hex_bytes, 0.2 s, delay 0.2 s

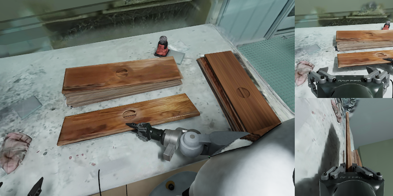R -95 705 317, -90 21 38, -8 -95 31, 15. L -329 473 62, -8 58 81, 99 -1 11, 102. Camera 809, -1 83 56, 100 1 0

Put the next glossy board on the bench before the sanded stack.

8127D28197EF8007F9FFF800800800800800800000
